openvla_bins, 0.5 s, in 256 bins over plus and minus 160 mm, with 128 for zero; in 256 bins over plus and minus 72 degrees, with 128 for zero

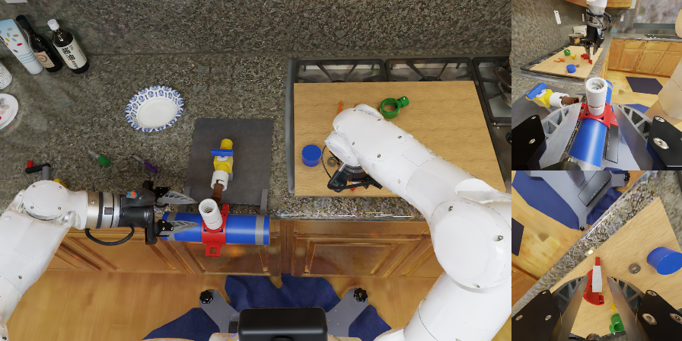R 259 18 1004, 24 30 92, -71 -59 38, 30. L -145 99 913, 88 7 47, 19 85 -49, 52. Camera 1031, -7 -48 -87

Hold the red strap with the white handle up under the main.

129 130 134 128 128 128 90 128 128 128 128 128 128 155
